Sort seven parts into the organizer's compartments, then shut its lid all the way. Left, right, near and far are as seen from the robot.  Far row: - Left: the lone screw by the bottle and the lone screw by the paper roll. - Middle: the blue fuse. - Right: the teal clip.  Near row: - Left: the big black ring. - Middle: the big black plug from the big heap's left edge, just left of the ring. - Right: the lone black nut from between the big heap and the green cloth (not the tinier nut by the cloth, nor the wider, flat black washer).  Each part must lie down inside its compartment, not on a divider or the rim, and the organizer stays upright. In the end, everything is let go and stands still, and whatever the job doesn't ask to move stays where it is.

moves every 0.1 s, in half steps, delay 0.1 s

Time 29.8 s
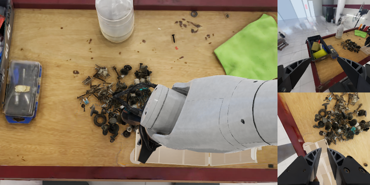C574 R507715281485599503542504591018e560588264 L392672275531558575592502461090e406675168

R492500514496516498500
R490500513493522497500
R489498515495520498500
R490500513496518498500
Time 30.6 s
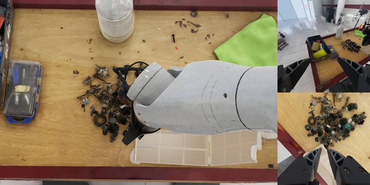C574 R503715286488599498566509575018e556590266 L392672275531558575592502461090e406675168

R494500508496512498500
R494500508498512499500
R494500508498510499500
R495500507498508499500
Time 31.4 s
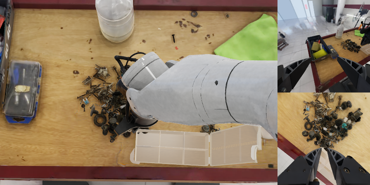C574 R501715288489599496576511564018e553591267 L392672275531558575592502461090e406675168

R495500507498510499500
R495500507498510499500
R494500508496510498500
R497502507496508498500
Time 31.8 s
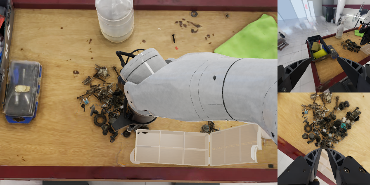C574 R500715289489599494581512558018e552591268 L392672275531558575592502461090e406675168

R497502507499508497500
hold
Re509508504
Re512508503
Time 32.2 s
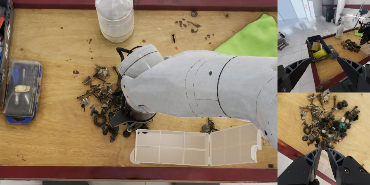C574 R500715290490599494583511554018e550591268 L392672275531558575592502461090e406675168

hold
hold
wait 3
R497510503
R495522507
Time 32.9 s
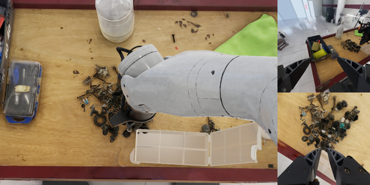C574 R500715290490599494583512554018e551593269 L392672275531558575592502461090e406675168

R492528508
R492528508
R494528504
R496530498e505528513
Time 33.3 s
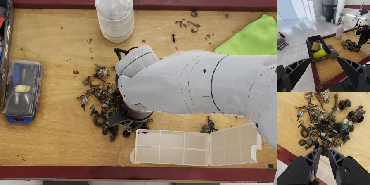C574 R498720292490599494583511554018e550597271 L392672275531558575592502461090e406675168

R497524497e508526512
R496516498
R497510501
R501510498499500502482
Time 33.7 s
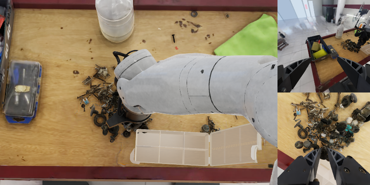C574 R497724291490599494583512554018e550601273 L392672275531558575592502461090e406675168

R503504499500500500482
R502502501500502500488
R502502501500502500488
R502502501500500500488
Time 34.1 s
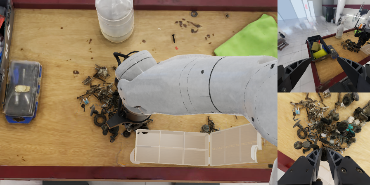C574 R497725291490599494583512554012e550601273 L392672275531558575592502461090e406675168

R502490501
R503478503
R503468503
R501468503
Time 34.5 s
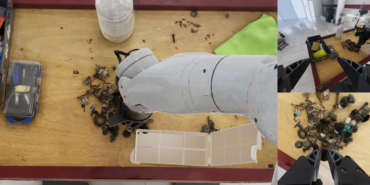C574 R498722292490599494583512554012e551600273 L392672275531558575592502461090e406675168

R499468502
R497480501e514498497
R498480499e516498498
R497476497
